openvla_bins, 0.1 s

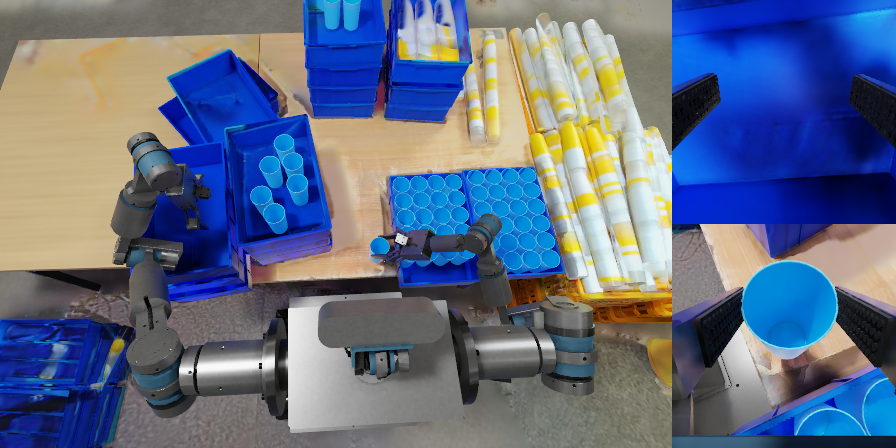R 140 76 1163, -57 9 82, 36 -87 34, 62. L -374 -32 1020, -1 33 94, 5 94 -33, 93. Camera 1271, 0 -36 -93

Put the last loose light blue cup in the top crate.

128 123 115 127 128 128 97 128 128 128 128 128 128 253
